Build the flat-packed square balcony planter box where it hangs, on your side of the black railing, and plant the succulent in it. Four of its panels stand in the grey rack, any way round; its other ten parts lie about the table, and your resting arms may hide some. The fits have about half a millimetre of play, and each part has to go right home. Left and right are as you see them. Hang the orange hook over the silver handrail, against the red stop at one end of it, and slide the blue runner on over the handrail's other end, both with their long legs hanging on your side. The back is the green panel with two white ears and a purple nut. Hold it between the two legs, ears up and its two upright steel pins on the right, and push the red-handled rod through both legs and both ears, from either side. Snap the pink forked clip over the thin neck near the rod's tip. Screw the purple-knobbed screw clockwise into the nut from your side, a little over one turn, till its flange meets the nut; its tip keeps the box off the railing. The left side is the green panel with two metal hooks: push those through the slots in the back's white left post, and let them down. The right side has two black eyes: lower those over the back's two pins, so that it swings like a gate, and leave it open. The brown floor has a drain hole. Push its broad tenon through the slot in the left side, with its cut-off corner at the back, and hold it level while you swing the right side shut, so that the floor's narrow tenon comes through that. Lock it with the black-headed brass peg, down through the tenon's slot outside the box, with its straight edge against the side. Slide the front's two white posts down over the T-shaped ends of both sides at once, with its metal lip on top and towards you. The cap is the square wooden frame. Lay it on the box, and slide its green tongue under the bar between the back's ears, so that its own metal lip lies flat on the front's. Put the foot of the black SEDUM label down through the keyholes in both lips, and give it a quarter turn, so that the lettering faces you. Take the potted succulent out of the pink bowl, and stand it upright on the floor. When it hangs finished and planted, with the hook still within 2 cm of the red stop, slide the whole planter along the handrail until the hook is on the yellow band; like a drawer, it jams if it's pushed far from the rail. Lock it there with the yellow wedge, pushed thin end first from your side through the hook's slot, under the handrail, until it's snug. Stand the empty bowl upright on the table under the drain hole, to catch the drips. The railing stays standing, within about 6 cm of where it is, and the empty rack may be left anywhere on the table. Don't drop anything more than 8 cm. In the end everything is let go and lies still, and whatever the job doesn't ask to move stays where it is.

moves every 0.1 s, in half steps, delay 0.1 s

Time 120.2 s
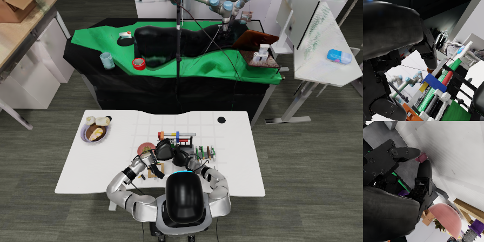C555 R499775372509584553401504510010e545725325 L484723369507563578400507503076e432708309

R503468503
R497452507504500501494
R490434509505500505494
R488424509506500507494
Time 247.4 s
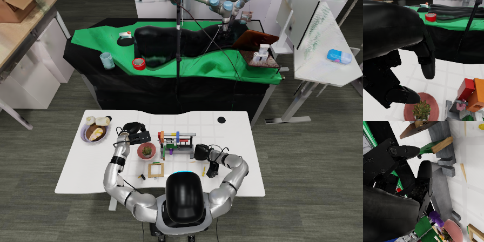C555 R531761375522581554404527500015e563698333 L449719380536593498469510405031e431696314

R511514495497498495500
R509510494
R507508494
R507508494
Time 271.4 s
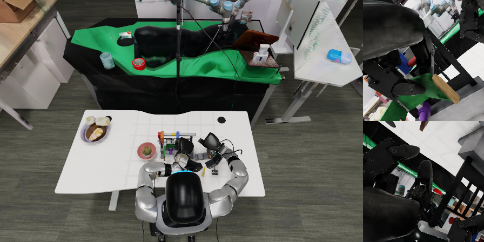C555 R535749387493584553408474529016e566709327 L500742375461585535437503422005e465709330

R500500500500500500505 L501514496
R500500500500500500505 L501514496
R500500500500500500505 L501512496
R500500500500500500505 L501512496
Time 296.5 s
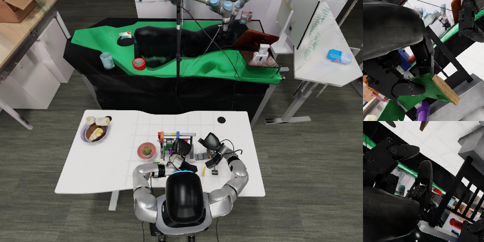C555 R535749387493584553408474529017e566709327 L498743374469586539428505431005e458710329

L506496501
L504498499
L504498499
hold
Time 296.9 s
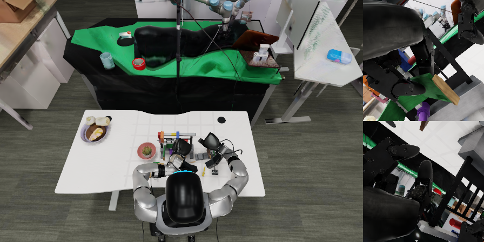C555 R535749387493584553408474529017e566709327 L499743374470586540427506432005e458710329

hold
hold
L500498502500496502499
L500500502499494504499
L497500505499492506499
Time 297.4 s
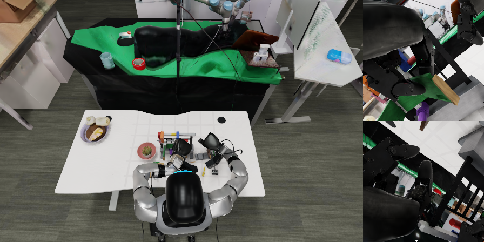C555 R535749387493584553408474529017e566709327 L499743374469587540427506431005e458710329

L497504503501496504499
L497504503
L498504500
L498508500
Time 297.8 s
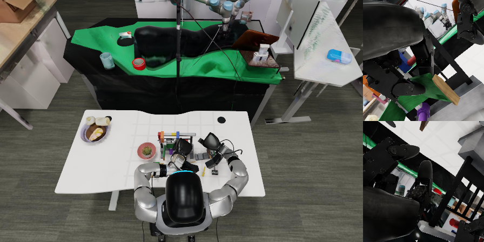C555 R535749387493584553408474529017e566709327 L499743375467586539429505430005e460710329

L498508500
L498508499
L498510499
L498510499
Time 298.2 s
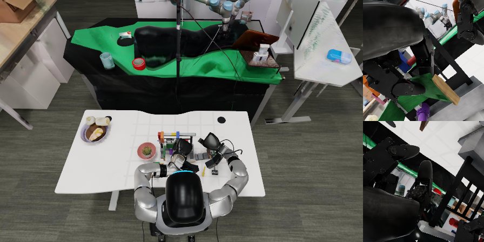C555 R535749387493584553408474529017e566709327 L500743375468586540429506430005e460710329

L498510499
L497510497
L497510497
L499510496
L498510499
L498510499
L497510497
L497510497
L499510496
L497510497
L497510497
L497510497
L497506497
L497502495
L497498495496502501499
L497494495
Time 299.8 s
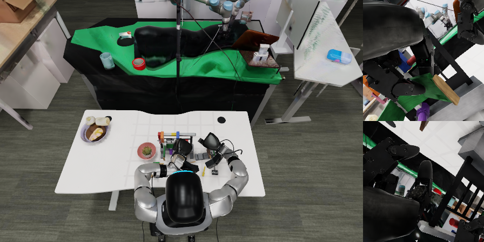C555 R535749387493584553408474529017e566709327 L499743375467586540429505430005e460710329

L499494496
L501496498
hold
hold
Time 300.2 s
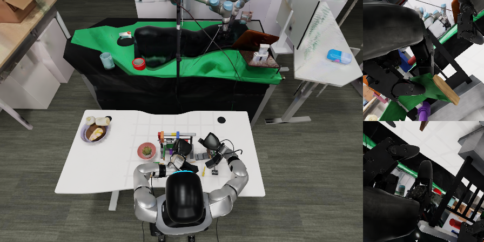C555 R535749387493584553408474529017e566709327 L499743374468586539428505431005e459709329

hold
L500500502
hold
L500504500
L500504500
L500504500
L500504500
L500504500
L498504500
L498504499
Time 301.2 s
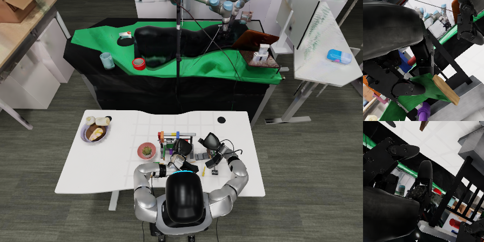C555 R535749387493584553408474529017e566709327 L499743374468586539428505431005e459709329

L500504498
L500504498
hold
hold
L500504500
L500506500
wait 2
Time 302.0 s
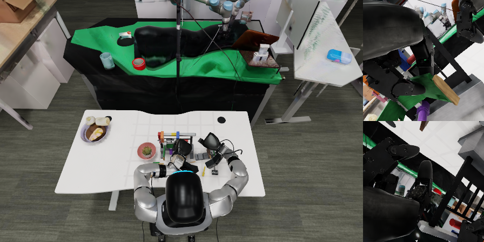C555 R535749387493584553408474529017e566709327 L499743374468586539428505430005e459710329

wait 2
L500502500
L500506500
L500504500
hold
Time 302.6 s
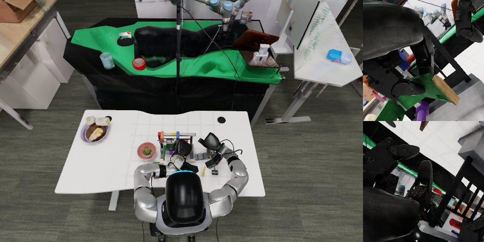C555 R535749387493584553408474529017e566709327 L499744374468586539428505430005e459710329

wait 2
L500502500
L500504500
L500504500
L500506498
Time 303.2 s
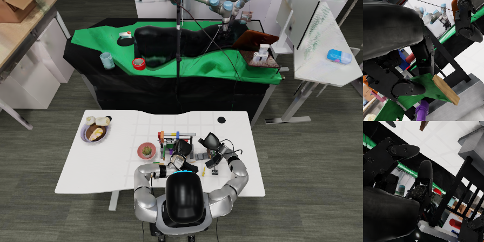C555 R535749387493584553408474529017e566709327 L499744374468586539428505430005e459711328

L500504498
L500504498
L500504498
L500504498
L500504498
L500504498
L500504498
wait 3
L500506498
L500510498
L498508499
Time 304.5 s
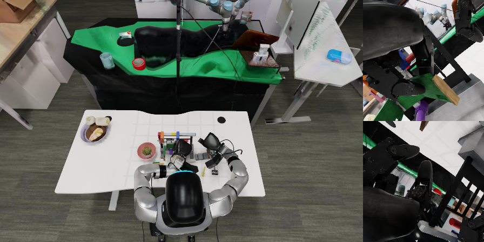C555 R535749387493584553408474529017e566709327 L499745374468586540428506430005e459711328

L498508499
L500508498
L500508498
L498508499
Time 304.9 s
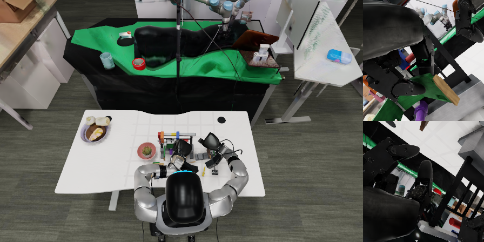C555 R535749387493584553408474529017e566709327 L499745375468586540429506430005e460711328

L497506497
L497506497
L499506496
L500508498
L499508496
L497506497
L497506497
L499508496
L497506497494504501499
L497506497494508501499
L497504495496510499499
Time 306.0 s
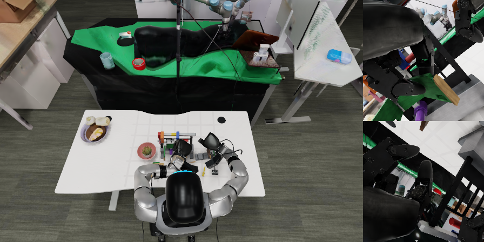C555 R535749387493584553408474529017e566709327 L499745375469586541428506431005e459711328

L497504497496510499499
L503498497497504497499
L504500499498498499499
L504500499500492498499
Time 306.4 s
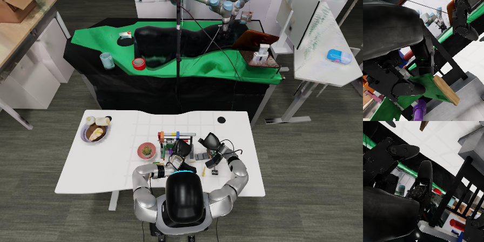C555 R535749387493584553408474529017e566709327 L499746374470587540425505434005e458711328

L502502501500490498499
L500502502500488500499
L500504500498488500499
L498504500498488500499
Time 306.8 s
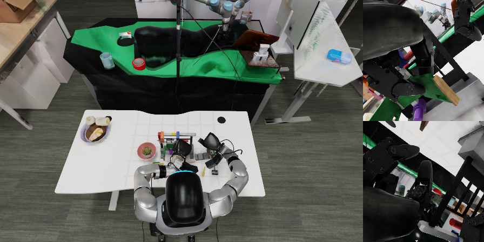C555 R535749387493584553408474529017e566709327 L499746374469587538430506429005e460712328

L500504500498490500499
L500502500500494502499
L500500500
hold
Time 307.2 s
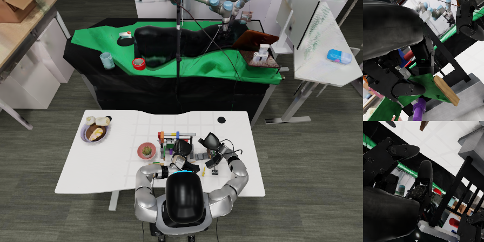C555 R535749387493584553408474529017e566709327 L499746375467587538433507426005e462712328

hold
hold
hold
L500500500500500500519
L500500500500500500519
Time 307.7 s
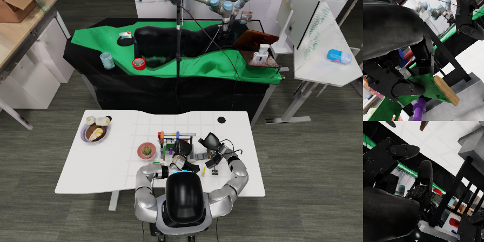C555 R535749387493584553408474529017e566709327 L499746375467587537433506426005e462712328

L500500500500500500512
L501492506503500497510
L501490506505500497507
L501492506503500497506
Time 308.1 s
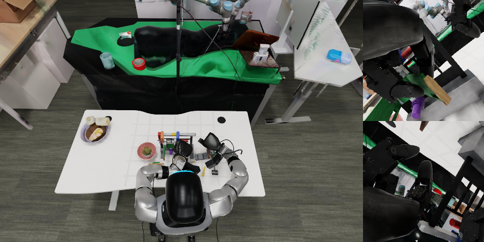C555 R535749387493584553408474529017e566709327 L500747373467587535432504427013e462712328

L501492504504500499505
L501494504502500500505
L505490497502500500505
L510484491502500500505
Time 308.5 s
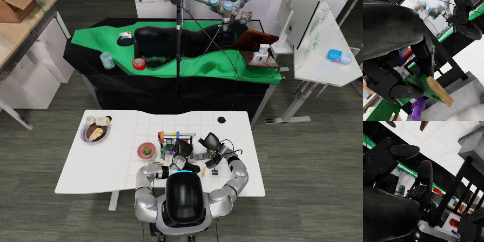C555 R535749387493584553408474529017e566709327 L500746374467587536432505426014e462712328

L517478484502500500505
L522478479500502500505
L525472474
L528468471
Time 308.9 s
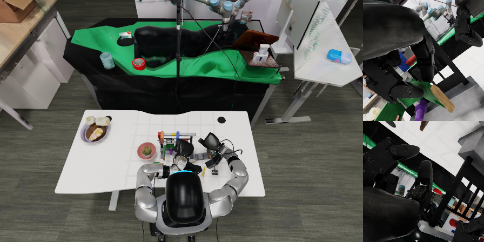C555 R535749387493584553408474529017e566709327 L502742372467587537433506426014e463710329

L518480479
L508494490
hold
hold
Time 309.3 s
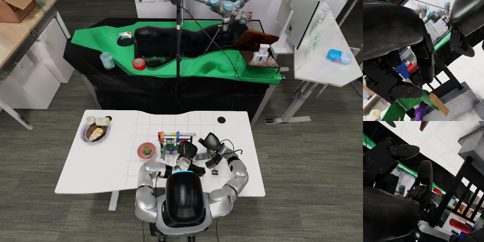C555 R535749387493584553408474529017e566709327 L506739369468587537432506427014e466707331

hold
R510492498499508513496 L499474496500500498500
R519484494496516526500 L498446492499500494500
R524480486494520538500 L495452487497502486500
R523480482493520543500 L492474483494500483500
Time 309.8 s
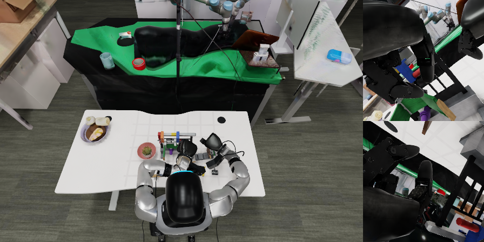C555 R538748386490585552412467535017e568710325 L505734368469588537432507427014e465704332

R520486479493518543500 L495492487495500487500
R517486477496518544500 L499496494496500493500e490514494
R517486477498518544500 L500500498e494516493
R517486477498518544500
